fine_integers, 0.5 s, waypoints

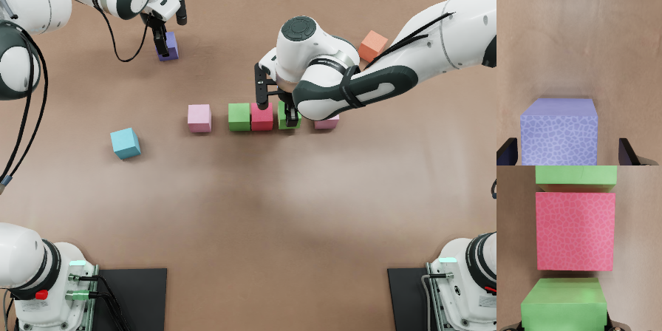R 421 -87 53, -2 -2 -100, 100 4 -2, 59. L 675 288 48, -2 -2 -100, -99 -15 2, 89. Camera -98 24 1029, 35 1 -94, -1 -100 -1
42149,-8673,5349,21801,22600,-468,5863,67480,28792,4847,23653,-20278,13,8862

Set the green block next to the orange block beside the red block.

42764,-7494,3518,22053,22401,-77,1789,68173,28767,3528,23750,-20539,-47,8871
